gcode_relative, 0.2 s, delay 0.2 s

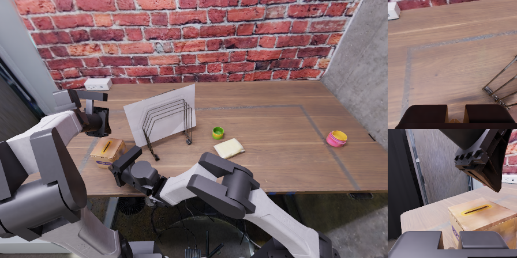R 291 356 56, 51 86 4, 85 -50 -14, 0. L 411 375 125, 75 -11 -65, -17 -98 -3, 1. Camera -73 53 630, 70 -1 -72, -2 -100 -1

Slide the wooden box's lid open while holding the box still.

T1 G91 G1 X0.1 Y-0.1 Z-0.4 A-0.2 B0.1 C0.0 S0.0
T2 G91 G1 X0.0 Y0.0 Z0.0 A0.0 B0.0 C0.0 S1.7
